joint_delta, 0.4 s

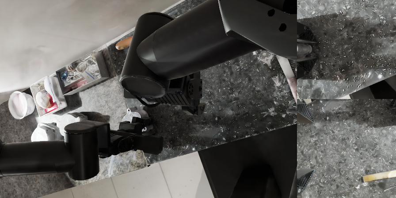R joints 86 -150 -66 -112 -112 62 -29, 296 -97 141, 0 0 -100, 94 -35 0, 89. L joints 93 147 44 -126 40 55 -7, 229 153 25, 0 -2 -100, -92 40 0, 31. Camera 246 -295 851, 9 45 -89, -31 -83 -46

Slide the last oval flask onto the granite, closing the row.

L453497425487431452468499
